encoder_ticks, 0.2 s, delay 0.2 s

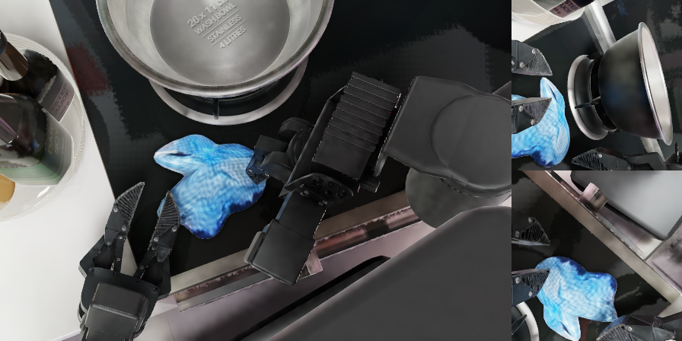R joints -54 -49 96 -144 38 61 71, 278 -60 48, 14 18 -97, 79 57 22, 30. L joints 37 31 -14 -130 -5 10 -13, 318 74 56, 72 -59 -37, -68 -70 -21, 29. Camera 148 26 797, 19 -10 -98, -46 -89 0
1436,1488,3139,408,2480,2739,2855,30,2472,2401,1886,569,1987,2166,1901,29

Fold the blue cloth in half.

1383,1544,3180,465,2488,2681,2902,29,2434,2408,1873,595,1986,2164,1879,28
